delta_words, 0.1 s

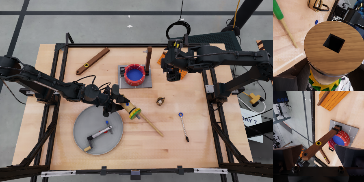R 151 686 429, -37 72 59, 4 65 -76, 79. L -39 776 233, 93 36 -7, 36 -85 37, 44. Camera 933, 2 93 36, 100 -2 0

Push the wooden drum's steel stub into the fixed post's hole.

R right 0 open 1 L right 3 up 1 away 12 ccw 2 close 44
